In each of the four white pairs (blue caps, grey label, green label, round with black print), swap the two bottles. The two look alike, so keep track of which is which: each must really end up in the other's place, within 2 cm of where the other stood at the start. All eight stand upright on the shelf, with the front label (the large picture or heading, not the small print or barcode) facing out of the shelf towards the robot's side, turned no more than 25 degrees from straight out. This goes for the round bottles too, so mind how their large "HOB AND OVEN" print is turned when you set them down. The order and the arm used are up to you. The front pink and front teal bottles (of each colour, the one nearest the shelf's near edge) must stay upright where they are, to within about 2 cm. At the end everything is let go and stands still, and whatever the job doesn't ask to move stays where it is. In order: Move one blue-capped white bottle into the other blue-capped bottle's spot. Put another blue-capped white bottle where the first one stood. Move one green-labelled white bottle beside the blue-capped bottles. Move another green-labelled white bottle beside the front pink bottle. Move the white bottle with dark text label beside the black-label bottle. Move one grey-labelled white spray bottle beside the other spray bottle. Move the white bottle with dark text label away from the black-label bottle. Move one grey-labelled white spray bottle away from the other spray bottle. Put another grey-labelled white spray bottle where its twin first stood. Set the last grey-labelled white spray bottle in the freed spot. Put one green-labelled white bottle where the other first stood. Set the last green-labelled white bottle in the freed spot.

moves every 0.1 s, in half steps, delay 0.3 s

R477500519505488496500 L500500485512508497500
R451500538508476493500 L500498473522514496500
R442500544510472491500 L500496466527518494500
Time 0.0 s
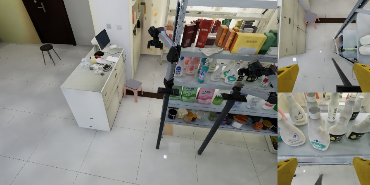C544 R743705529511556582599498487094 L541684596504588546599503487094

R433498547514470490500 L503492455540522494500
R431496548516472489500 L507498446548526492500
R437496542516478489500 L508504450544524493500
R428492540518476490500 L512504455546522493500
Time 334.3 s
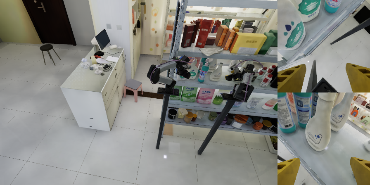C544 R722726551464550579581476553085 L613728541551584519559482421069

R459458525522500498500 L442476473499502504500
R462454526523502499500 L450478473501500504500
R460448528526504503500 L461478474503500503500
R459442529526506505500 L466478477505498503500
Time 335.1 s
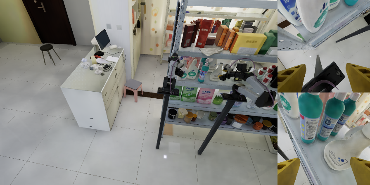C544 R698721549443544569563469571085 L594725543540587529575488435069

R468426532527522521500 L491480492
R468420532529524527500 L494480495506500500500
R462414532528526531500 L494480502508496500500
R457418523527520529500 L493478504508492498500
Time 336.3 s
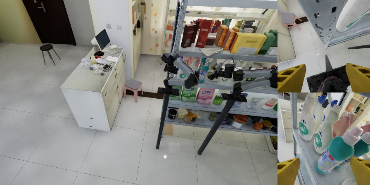C544 R666715547436528571561463570085 L577720549518586548593501463069

R427406522512522555500 L449458546532490495500
R420412526509524558500 L446454551536494496500
R445414525508522554500 L466458541532500497500
R450410527507522558500 L462454540537500497500
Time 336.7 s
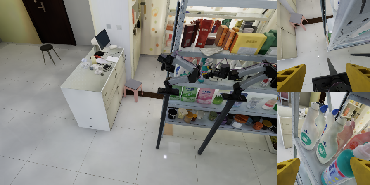C544 R655713547436522574566465567085 L569718554514582555596501474069

R451412531506522561500 L451448540543498496500
R445426531504522557500 L442446542544496493500
R443454532502518541500 L439448541544498493500
R447470532501514531500 L444446537546500493500
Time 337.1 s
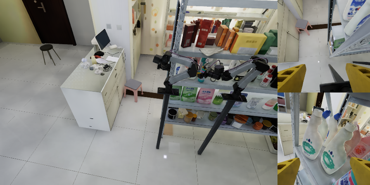C544 R645712550439514578573472563085 L560715558513575565598501479069

R448480534499512523500 L445444533544498495500
R457482530499510519500 L454446528541498496500
R474472524500510521500 L461454522531498499500
R487460519502510522500 L467460514525498501500
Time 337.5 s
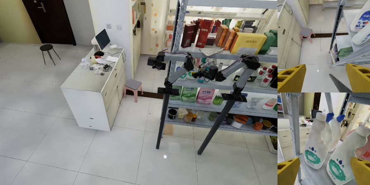C544 R634716554440514579575476561085 L548712563514564576598498483069

R492454515503510524500 L470464511519498501500
R492454515505510524500 L474470510516498499500
R494456514505510524500 L479470508515498500500
R496454514505510524500 L484470509515496500500
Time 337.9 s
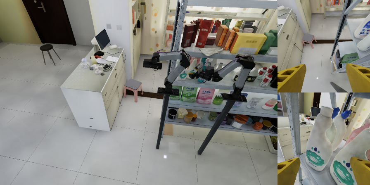C544 R631719555441515579575476561085 L541711564514557581599498484069

R496452514505510524500 L486470508515496500500
R496452514505510524500 L486472508514498498500
R496452514504510522500 L485472506513496496500
R498458513504508520500 L488472508512498497500
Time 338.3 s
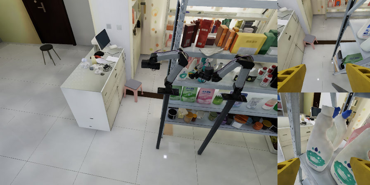C544 R631719555441515579576476561085 L537711564513556582599500484069

R503472510502508514500 L496470507512498499500
R504486505500504508500 L500470508512498499500
R502494501 L504470507512498499500
L504470507512498497500
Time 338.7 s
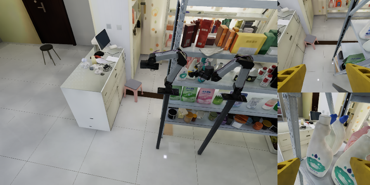C544 R630714557442509581579481558085 L534711564513556582599499485069

L504470507512498497500
L507470508512498497500
L506474507511498495500
L507482504507500496500
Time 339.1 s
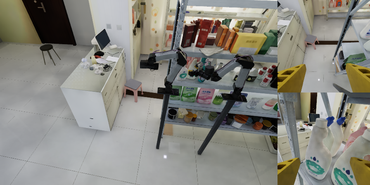C544 R630714557443508582580483557085 L534711564512555582599500485069

L507490502
L506494500
L504500501
hold
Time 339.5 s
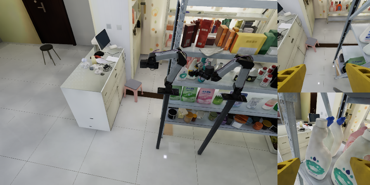C544 R630714557443508582580483557085 L534708565512551585599500486069

hold
hold
hold
hold
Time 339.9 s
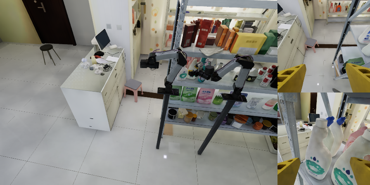C544 R630714557443508582580483557085 L535707565513551585599499486069

hold
hold
hold
R477496519500504515500
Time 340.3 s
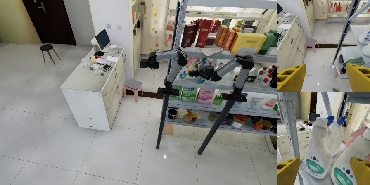C544 R630714557443509582580482557085 L535707565512551585599499486069

R453496539498506530500
R454502536498506528500
R458518535496504522500
R461520530497500520500
R458516533497500520500
R464520532498500515500
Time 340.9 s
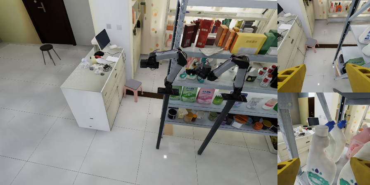C544 R624713563445504584583491555085 L534707565512551585599500486069

R472522525498500513500
R476520524498500513500
R482520516498500509500
R484522515498500507500
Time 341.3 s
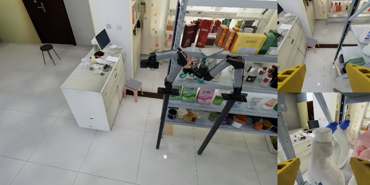C544 R619713568446499584584499554085 L534707565512551585599500486069

R485524513497500505500
R484526515498500507500
R489528512
R491530511
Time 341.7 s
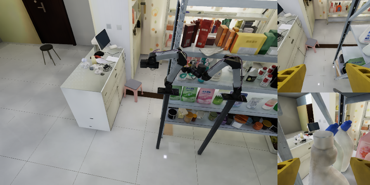C544 R616713571447497585584504553085 L534707565512551585599500486069

R491528511498502501500
R490526515499504502500
R492528515
R495532510
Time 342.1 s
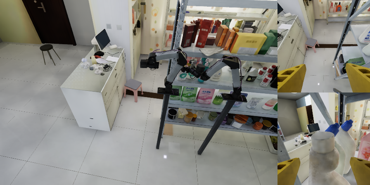C544 R615713573447496585585506553085 L534708565512551585599500486069

R498532507
R499528502
R499528502
R499528502
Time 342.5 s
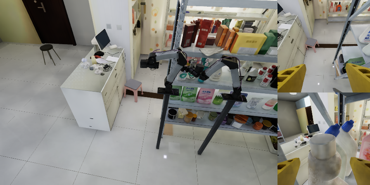C544 R614713574448495585585507552085 L534708565512551585599500486069

R499528502
R499524502
R500514500
hold
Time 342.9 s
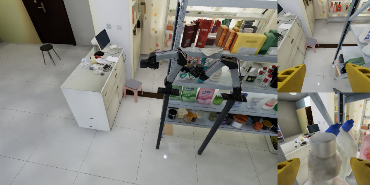C544 R614715574448495585585507552085 L534708565512551585599500486069

hold
hold
hold
R502502499500500500460
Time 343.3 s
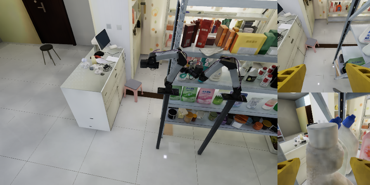C544 R614716574448496585585507552085 L534708565512551585599500486069

R502502499500500500460
R502502499500500500463
R502506499499500498482
R502506499499500498483
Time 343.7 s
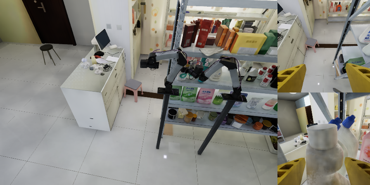C544 R614716574448495585585507552048 L534708565512551585599500486069

R500506500499500498484
R502506499499500498484
R500506500
R502506499
R500506500
R500506500
R500492500
R500480500
R500478500
R502474499
R502474499
R502476499
R502474499
R502474499
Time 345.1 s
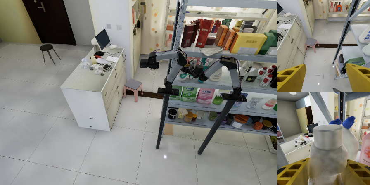C544 R614716574448495585585507552046 L534708565512551585599500486069

R502474501
R502474501
R502476499
R502476501
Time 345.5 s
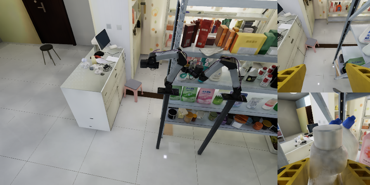C544 R613716574448496585585506553046 L534708565512551585599500486069

R501476502502502506490
R500476500504502507490
R500476500504500507490
R500476500504500507490
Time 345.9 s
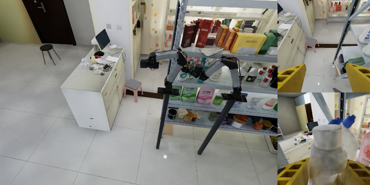C544 R614716574448499585585506552046 L534708565512551585599500486069

R500478500504500507490
R500478500504500507490
R500478500504500507490
R500478500504500507490
R500478500504500507490
R500480500504500507490
R498480501502500508490
R498480501502500508490
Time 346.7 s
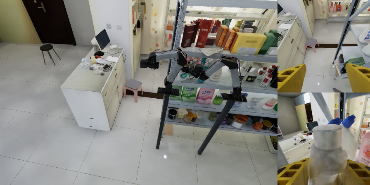C544 R614716574448499585585505552046 L534708565512551585599500486069

R498480499502500508490
R498482499502498508490
R498482499502498508490
R498482499502498508490
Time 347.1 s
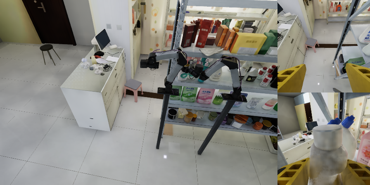C544 R614716575449499586586504551046 L534708565512551585599500486069

R498484499502498506490
R498488499
R498490499
R498494501
hold
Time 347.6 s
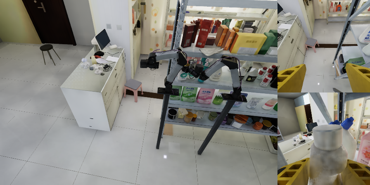C544 R614715575449497586586506551046 L534708565512551585599500486069

hold
hold
hold
R501504483495494504490
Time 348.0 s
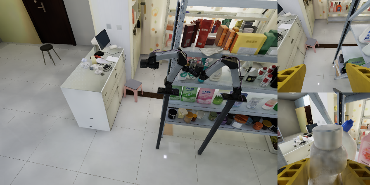C544 R614713575449496586586506551046 L534708565512551585599500486069

R504506465492490509490
R512502449489484514490
R519502438488482514490
R520502421487476512490
R523500410487470512490
R517506430490476509490
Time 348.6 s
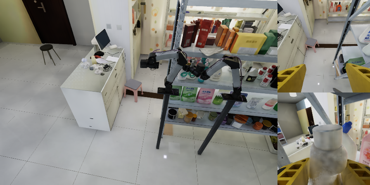C544 R616710571446495584583514554046 L534708565512551585599500486069

R526512432490474503490
R534520432491472498490
R546530422491468492490
R552532422492466488490
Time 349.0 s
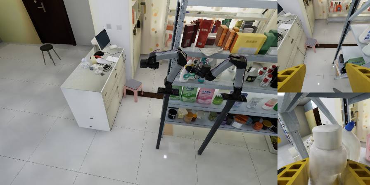C544 R619706561437493577574521563046 L534708565512551585599500486069

R556538427492462486490
R559548432492464481490
R563560439490464480490
R565566445489464476490
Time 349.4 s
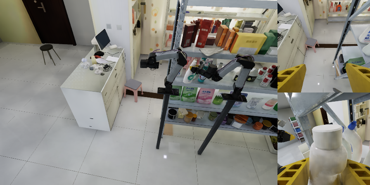C544 R629704551426493567564523573046 L534708565512551585599500486069

R555568459487470479490
R558568462487472479490
R561570459485470477490
R546572465487476477490
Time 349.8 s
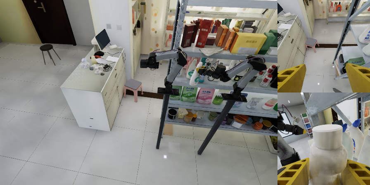C544 R641704543416496554552522582046 L534708565512551585599500486069

R545572470487478477490
R544574472487476477490
R557582475488476472490
R562580475490476472490
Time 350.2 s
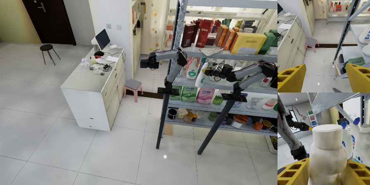C544 R650703539411496545543523587046 L534708565512551585599500486069

R557580475490476472490
R553586474489476470490
R551592476488478468490
R551594481486480467490
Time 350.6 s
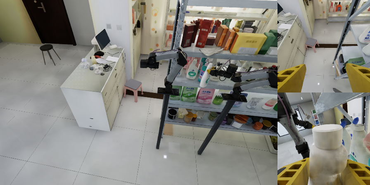C544 R662702538408496539538521590046 L534708565512551585599500486069

R552582485485484469490
R550570487486486473490
R548562486482490476490
R540554486482492480490
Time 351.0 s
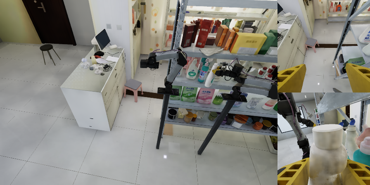C544 R673703537407497537536514592046 L534708565512551585599500486069

R527546486478490483490
R518534490482494489490
R515530495483498491490
R515526502486500494490
